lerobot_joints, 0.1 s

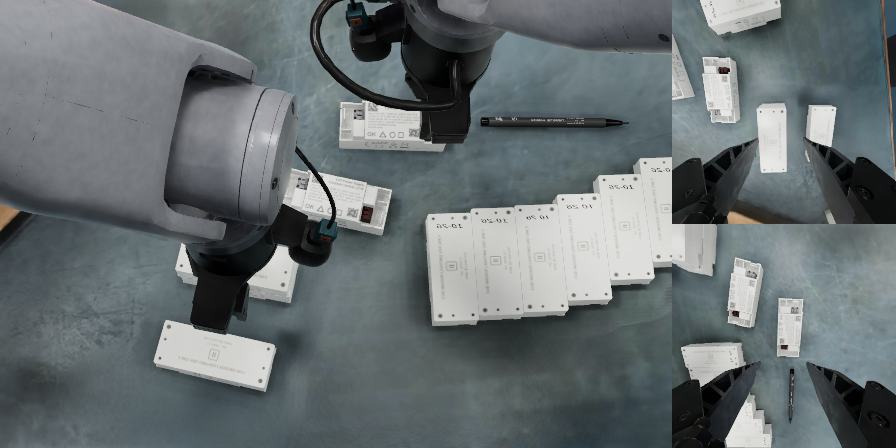R joints 9 -77 -49 -71 60 32 42, 462 -89 85, 0 0 -100, 100 0 0, 53. L joints -18 -78 56 -105 -71 33 -17, 323 75 73, 0 0 -100, -98 20 0, 53. Camera 109 -6 857, 30 0 -95, 0 -100 0
{"right_j1.pos": 8.7, "right_j2.pos": -76.7, "right_j3.pos": -48.8, "right_j4.pos": -71.0, "right_j5.pos": 60.0, "right_j6.pos": 32.0, "right_j7.pos": 41.6, "right_grip.pos": 68, "left_j1.pos": -18.2, "left_j2.pos": -77.8, "left_j3.pos": 56.1, "left_j4.pos": -104.9, "left_j5.pos": -71.3, "left_j6.pos": 32.9, "left_j7.pos": -17.0, "left_grip.pos": 68}

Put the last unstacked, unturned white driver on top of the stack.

{"right_j1.pos": 8.7, "right_j2.pos": -76.7, "right_j3.pos": -48.8, "right_j4.pos": -71.0, "right_j5.pos": 60.0, "right_j6.pos": 32.0, "right_j7.pos": 41.6, "right_grip.pos": 68, "left_j1.pos": -23.1, "left_j2.pos": -74.1, "left_j3.pos": 55.7, "left_j4.pos": -113.7, "left_j5.pos": -73.0, "left_j6.pos": 35.1, "left_j7.pos": -14.0, "left_grip.pos": 69}
